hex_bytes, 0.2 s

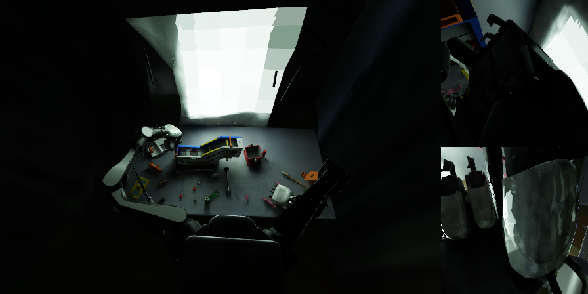R 346 1199 418, -6 100 -5, 73 1 -68, 16, tips 31 92 72, 33 50 76, 27 73 8, 43 70 -3, 56 69 -17. L -231 1065 664, 32 85 -41, 51 21 84, 0, tips 28 -81 75, 28 -54 76, 22 -72 16, 38 -71 6, 54 -70 -5. Camera 1221, 1 84 54, 100 -2 0

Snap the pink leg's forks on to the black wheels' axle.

7CD77380A84280F9C2FFF800800800800800800800800800800800800800800800800800800800800800FFF800800800800800800800800800800800800800800800
